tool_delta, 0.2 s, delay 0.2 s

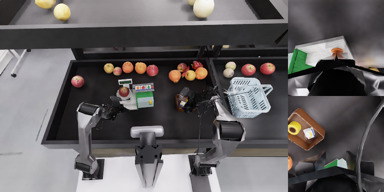R 242 879 488, -27 94 19, -60 -1 -80, 43. L -182 1039 586, 20 70 68, -96 2 27, 0. Camera 1084, -2 84 54, 100 2 0

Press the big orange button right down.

R500500500500500500501 L511500501500504501500
